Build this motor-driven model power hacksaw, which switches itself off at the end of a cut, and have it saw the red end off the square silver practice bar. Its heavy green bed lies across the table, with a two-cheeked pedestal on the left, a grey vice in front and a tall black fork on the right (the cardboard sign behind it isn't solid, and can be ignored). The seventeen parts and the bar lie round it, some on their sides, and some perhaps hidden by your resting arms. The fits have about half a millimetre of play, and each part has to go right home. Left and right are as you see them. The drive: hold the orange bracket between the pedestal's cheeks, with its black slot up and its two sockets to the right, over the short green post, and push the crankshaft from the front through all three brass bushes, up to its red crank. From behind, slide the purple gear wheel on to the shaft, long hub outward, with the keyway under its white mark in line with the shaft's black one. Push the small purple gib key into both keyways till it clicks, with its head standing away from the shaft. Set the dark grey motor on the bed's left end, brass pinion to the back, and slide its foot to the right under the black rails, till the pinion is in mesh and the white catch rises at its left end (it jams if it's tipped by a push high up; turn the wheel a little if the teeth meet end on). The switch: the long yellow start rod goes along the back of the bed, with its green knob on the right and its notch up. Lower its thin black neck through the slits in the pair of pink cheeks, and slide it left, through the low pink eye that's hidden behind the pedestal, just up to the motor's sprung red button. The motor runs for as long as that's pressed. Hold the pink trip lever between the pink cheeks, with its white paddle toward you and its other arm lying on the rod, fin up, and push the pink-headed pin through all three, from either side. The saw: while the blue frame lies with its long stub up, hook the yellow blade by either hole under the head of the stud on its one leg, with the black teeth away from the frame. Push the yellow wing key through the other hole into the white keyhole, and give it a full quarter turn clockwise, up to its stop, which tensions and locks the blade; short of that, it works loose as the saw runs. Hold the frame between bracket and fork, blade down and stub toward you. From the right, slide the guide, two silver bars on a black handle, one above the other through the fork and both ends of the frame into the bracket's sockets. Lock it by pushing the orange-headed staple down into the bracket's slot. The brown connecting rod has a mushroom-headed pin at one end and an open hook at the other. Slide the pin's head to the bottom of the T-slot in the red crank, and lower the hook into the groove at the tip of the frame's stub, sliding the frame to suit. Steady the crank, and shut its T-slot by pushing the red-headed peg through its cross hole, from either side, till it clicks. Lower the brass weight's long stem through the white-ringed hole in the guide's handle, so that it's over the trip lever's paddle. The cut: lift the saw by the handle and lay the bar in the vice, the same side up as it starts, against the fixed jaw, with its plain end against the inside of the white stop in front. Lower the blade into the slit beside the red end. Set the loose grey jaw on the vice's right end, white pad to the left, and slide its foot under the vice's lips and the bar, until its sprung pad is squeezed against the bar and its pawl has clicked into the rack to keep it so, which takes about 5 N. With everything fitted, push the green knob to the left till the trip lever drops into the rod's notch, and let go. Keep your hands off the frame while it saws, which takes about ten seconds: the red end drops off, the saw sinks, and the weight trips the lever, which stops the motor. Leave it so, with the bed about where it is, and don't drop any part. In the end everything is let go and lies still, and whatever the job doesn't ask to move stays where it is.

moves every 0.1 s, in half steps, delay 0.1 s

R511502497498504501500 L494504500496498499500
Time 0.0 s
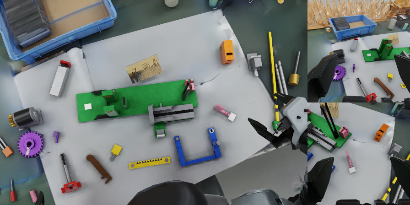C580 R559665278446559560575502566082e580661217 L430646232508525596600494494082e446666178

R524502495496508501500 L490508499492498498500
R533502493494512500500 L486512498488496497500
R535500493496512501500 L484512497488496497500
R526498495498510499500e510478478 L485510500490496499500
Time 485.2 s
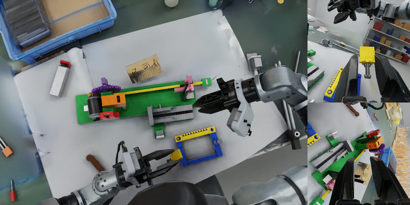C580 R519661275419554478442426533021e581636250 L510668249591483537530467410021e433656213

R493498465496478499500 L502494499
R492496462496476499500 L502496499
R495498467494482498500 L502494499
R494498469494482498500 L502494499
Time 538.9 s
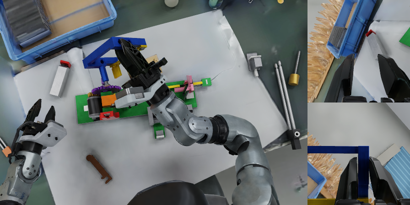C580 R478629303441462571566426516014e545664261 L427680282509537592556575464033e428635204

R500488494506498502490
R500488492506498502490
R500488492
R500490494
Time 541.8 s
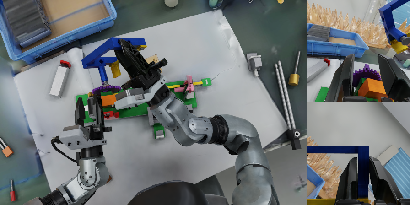C580 R478628303441460569567427514014e545664261 L459660283489498599594467510033e431649213

L534474497514490467500
L534476497513492468500
L524480496509494476500
L518484495507496481500
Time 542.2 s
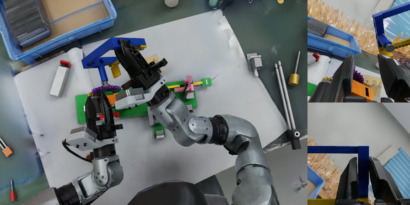C580 R478628303441459569567427514014e545664261 L464657283482495598586450514033e434655217

L518484495507498483500
L516486496508498488500
L516488496508498488500e515526500
L514490496506498487500e517530499
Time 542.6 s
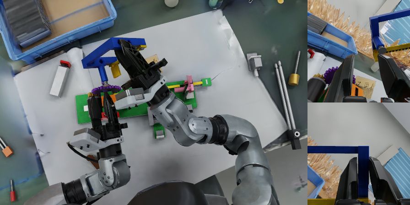C580 R478628303441459569567427514014e545664261 L466656283479494598581443514033e436659219

L513488498505498489500
L513484498507498491500
L513488498507500491500
L511488497507500491500
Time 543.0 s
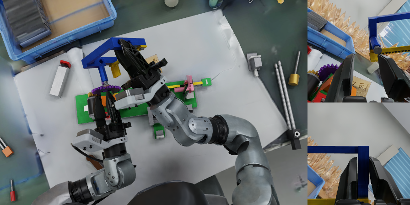C580 R478628303441459569567427514014e545664261 L467655283476494597576437514033e439663219

L511492497505500491500
L511492497504500493500e517526492
L511492497504498493500e520530489
L511488497506498493500
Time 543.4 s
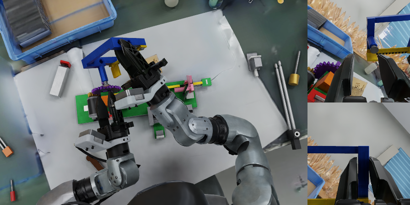C580 R478628303441459569567427514014e545664261 L468655283475495597573433515033e441665220

L511482497508500494500
L509488496506500493500
L511492497504500493500
L513492498505500491500e525526493
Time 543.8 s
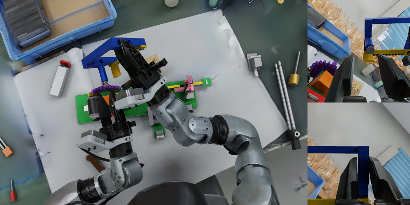C580 R478628303441459569567427514014e545664261 L470653283473493596570430515033e443668219

L511492497504500493500e524528488
L507492496
L505486497
L506492495
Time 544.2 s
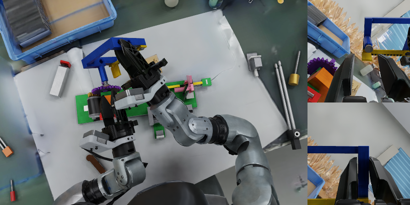C580 R478628303441459569567427514014e545664261 L470653283472494596567428515033e446672218

L507494496
L507494496
L507494496
L507494496
L506494495
L507494496
L505496497
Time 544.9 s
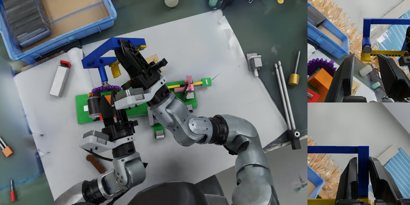C580 R478628303441459569567427514014e545664261 L471653283472493596567427514033e447672218

L505496497
L505498497
L505498497
L505498497
L505498497
L505498497
L502498499
hold
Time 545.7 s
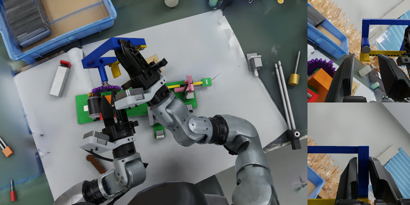C580 R478628303441459569567427514014e545664261 L471652283472492596567427514033e447672218

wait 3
L499502502
L498502506
L498502508
L495500509
L495498511e509508496
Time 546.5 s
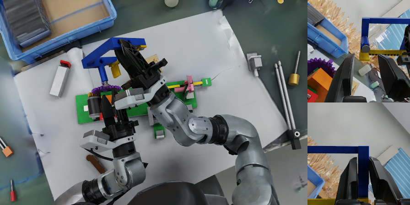C580 R478628303441459569567427514014e545664261 L471653283473493596567427513033e447672218

L493496510e509510496
L493498509
L493496509
L495498509
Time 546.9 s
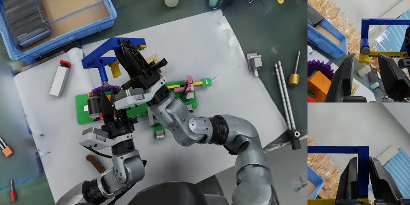C580 R478628303441459569567427514014e545664261 L470652285473492596567427513033e447673218

L495498511
L495498511
L495498511499498498500
L495496511
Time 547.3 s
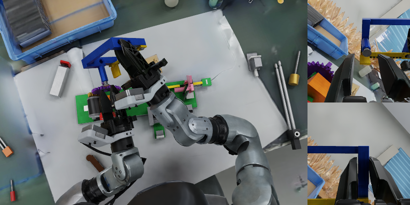C580 R478628303441459569567427514014e545664261 L470652286473493596567427513033e448673218

L496496507e508506500
L494498507e507506498
L493498509
L495496511
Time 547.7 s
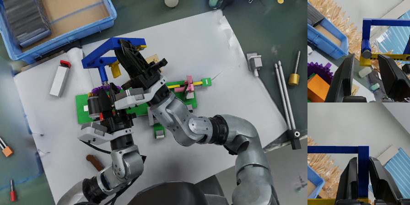C580 R478628303441459569567427514014e545664261 L470652287473494596566427514033e448673219

L495498511
L495498511
L495498511
L495496509
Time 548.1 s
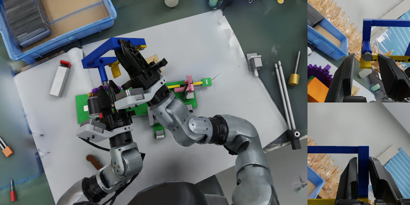C580 R478628303441459569567427514014e545664261 L469652289473494596567427514033e448673219

L495494509
L495494509
L495496511
L495496511
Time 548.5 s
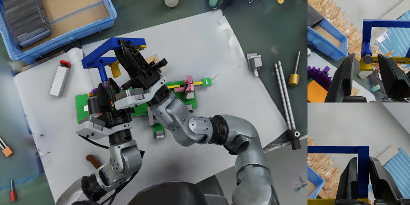C580 R478628303441459569567427514014e545664261 L469652290473494596567427514033e448672220

L495496511
L495494511
L495496509
L493494509
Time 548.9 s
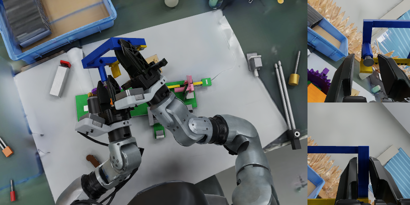C580 R478628303441459569567427514014e545664261 L469652292473494596567427514033e448672221

L493494509
L495494511
L495496511
L493496510
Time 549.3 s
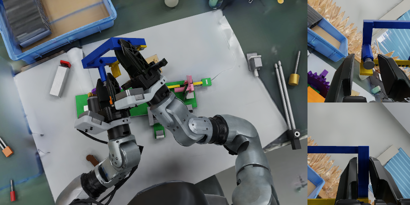C580 R478628303441459569567427514014e545664261 L468652293473494596567427514033e448672221

L493494510
L493494509
L494494507
L497494503
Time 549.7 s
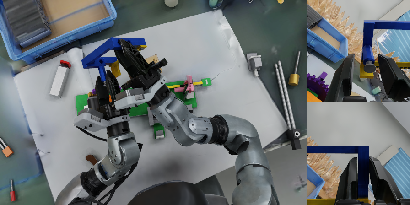C580 R478628303441459569567427514014e545664261 L468652294473494596567427514033e448672222

L497494503
L497494503
L497494503
L498494501
L498494501
L496496501
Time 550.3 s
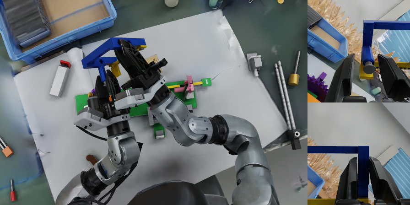C580 R478628303441459569567427514014e545664261 L468652294473494596567427514033e449672222

L496496501
L498496501
L498496501
L498496501
L498496501
L498496501
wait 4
L500500500500500500467
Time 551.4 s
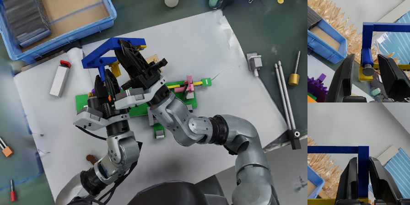C580 R478628303441459569567427514014e545664261 L467651294472494596566427514033e449671222

L500500500500500500467
L500500500500500500482
L500500500500500500487
L500500500500500500487
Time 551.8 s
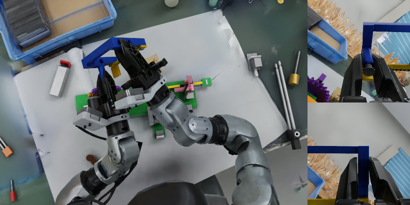C580 R478628303441459570567427514014e545663261 L467651294472494596566427514014e449671222

L500500500502500501487
hold
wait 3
R500500500500500500514
R500500500500500500513
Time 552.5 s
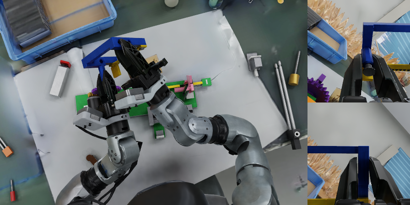C580 R478628302441459569567427514016e545663261 L467651295472493596567427514014e449672222

R500500500500500500509
R501504502 L502494499
R501506502 L502494499
R501506502 L502494499
R501506502 L502494499
R501506502 L502496499
R501506502 L502496499
R501506502 L502496499
R501506502 L502496501
R501506502 L502496501
R501504502 L502496501
R501504502 L502496501
R501504502 L500496500
R501504502
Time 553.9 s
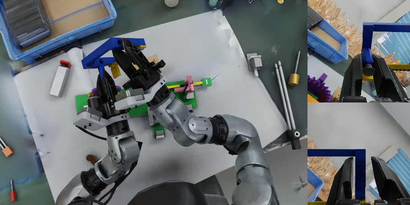C580 R477627302441458569567427514025e545664261 L467652294472493596567427514014e449672222

R501504502
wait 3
R506506493
R515510485
R517510476
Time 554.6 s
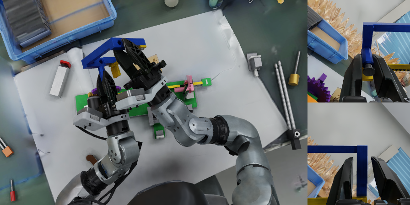C580 R478629302441460570567427514025e546664260 L467652294472493596567427514014e449672222

R513504477
R515500477
R519496476500500500500
R522494473
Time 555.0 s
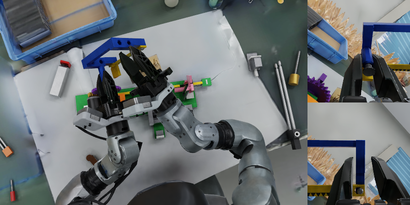C580 R482630299441460570567427514025e549665258 L467652294472493596567427514014e449672222

R514494479
R516500494495502496500
R521506506490506493500
R528508512486508492500
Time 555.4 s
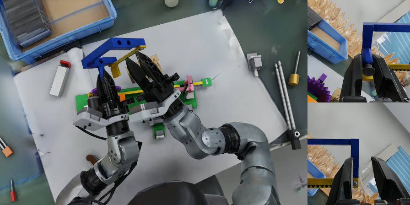C580 R485629297441462571566426515025e551665258 L467652294472493596567427514014e449672222

R532508513485508494500
R530508513485506494500
R527514514485506494500
R525518514485506494500
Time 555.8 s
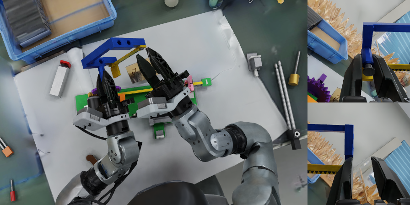C580 R491631299443471577563424518025e554665258 L467652294472493596567427514014e449672222

R525522515485506496500
R525522515487506496500
R525522515487506494500
R521520512487506494500
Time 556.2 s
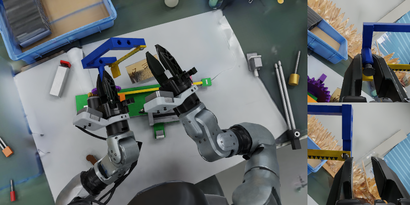C580 R495634302445479581561424522025e556665257 L467652294472493596567427514014e449672222

R522520510487506494500e505508491
R524524509487506494500e506510487
R528520510491508495500
R526518510491508495500
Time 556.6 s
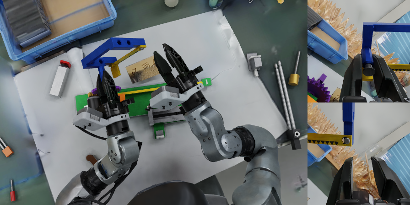C580 R498639304447488584559424526025e557665256 L467652294472493596567427514014e449672222

R526518512490506497500
R526520512488506497500
R519518507490504497500
R517518505491504495500
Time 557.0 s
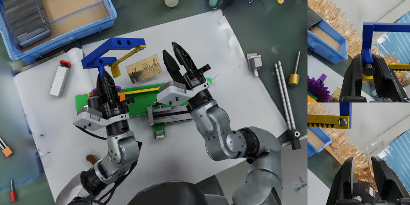C580 R503642306451494587559424528025e559666254 L467652294472493596567427514014e449672222

R522522504489504495500
R526524505488506497500
R526524505488506497500
R524524505488506497500
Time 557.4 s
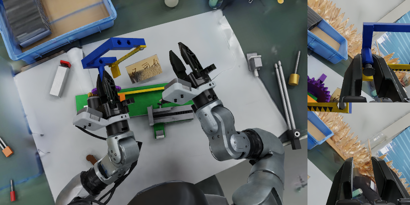C580 R508646307454501589558424531025e561666253 L467652294472493596567427514014e449672222

R524524505489504495500
R522522504488504497500
R524520505488504497500e504508487
R524520503488504497500e502510486
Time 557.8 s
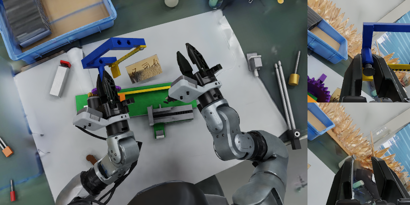C580 R511649308456508590557425534025e563666251 L467652294472493596567427514014e449672222

R530518504491508495500
R528518504491508495500
R528522504491508495500
R529522502490506497500
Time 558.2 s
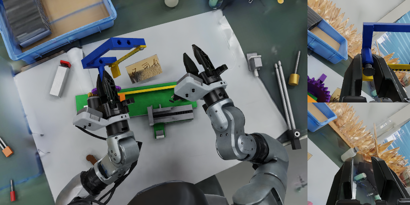C580 R516653308460515591557426537025e564667249 L467652294472493596567427514014e449672222

R527522501490506497500
R525520499490504497500
R525522499488504497500
R528522498488506497500
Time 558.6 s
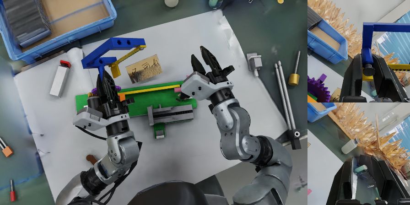C580 R521657309464521591557428539025e567667247 L467652294472493596567427514014e449672222

R526520497488506497500
R528522498488506497500
R528524498488504497500e505506483
R528524498488504497500e504508480
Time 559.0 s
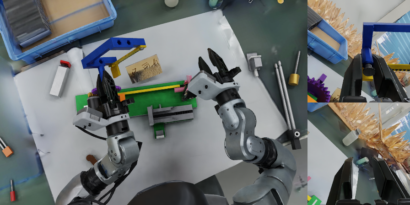C580 R525660308467528590557429542025e568667245 L467652294472493596567427514014e449672222

R521512500495504496500
R521510500495506496500
R524516496493506496500
R533520495488508497500
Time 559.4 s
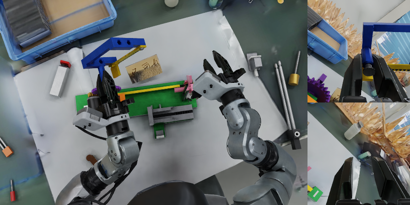C580 R529663308470532590557431544025e569668243 L467652294472493596567427514014e449672222

R533520495488506497500
R529520494490506497500
R527522493488506497500
R527520493488506497500
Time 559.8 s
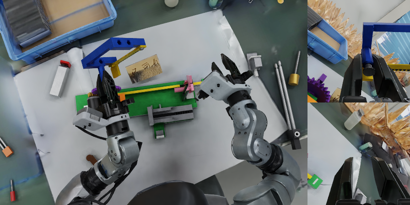C580 R535666307475538589558432546025e571667240 L467652294472493596567427514014e449672222

R522516496490504497500e499506487
R523518494490504497500e499508483
R529514494493506496500
R532516490491506495500
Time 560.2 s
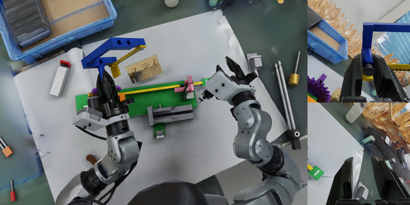C580 R538669306477544587559435548025e571668238 L467652294472493596567427514014e449672222

R532516490490506497500
R531516492490506497500
R529518492490506497500
R529520492488506497500
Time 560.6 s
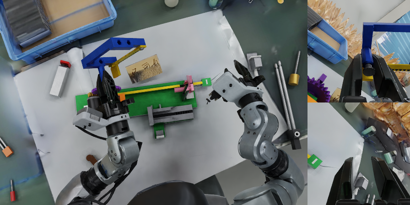C580 R544671305482548586560436549025e573667236 L467652294472493596567427514014e449672222

R523516492490504497500
R524516490490504497500e499504487
R526516489490506497500e500504485
R532514489493508496500
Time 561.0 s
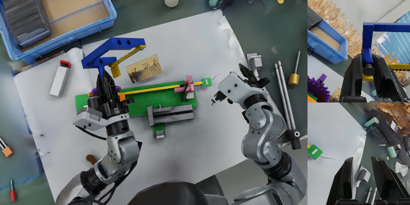C580 R549674303485554583561439551025e574667234 L467652294472493596567427514014e449672222

R533514487491508495500
R533514487490508497500
R532514489488506497500
R533516487488506499500
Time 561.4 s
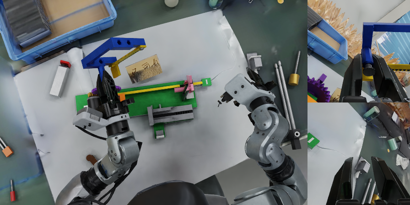C580 R553676302489558581562440551025e575667231 L467652294472493596567427514014e449672222

R524516488490504499500
R524514488492506498500
R525514486490506497500
R530514484488506499500
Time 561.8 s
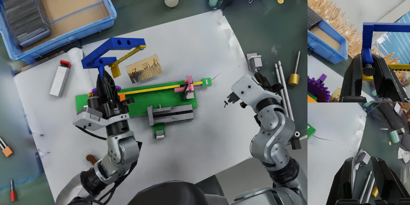C580 R558678300493562578563443552025e576666229 L467652294472493596567427514014e449672222

R532514482488508499500e502500486
R532514482488508499500e500502485
R534512483490508497500
R536512483488508497500
